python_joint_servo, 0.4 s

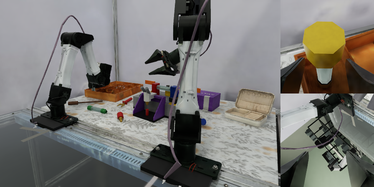R joints 20 95 82 -62 -57 43, 237 -51 246, -14 84 -53, -33 -54 -77, 54. L joints 2 113 42 51 -67 -19, 383 478 83, 33 94 -10, 94 -33 1, 58. Camera -482 -471 350, 81 53 -26, 55 -84 -1
right.servo_j([0.347, 1.660, 1.435, -1.081, -0.987, 0.757])
right.gripper.move(0.054)
left.servo_j([0.032, 1.967, 0.727, 0.890, -1.173, -0.333])
left.gripper.move(0.058)

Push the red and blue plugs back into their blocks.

right.servo_j([0.249, 1.738, 1.510, -1.309, -0.792, 0.165])
left.servo_j([-0.095, 1.863, 0.720, 0.609, -1.289, -0.513])
left.gripper.move(0.068)
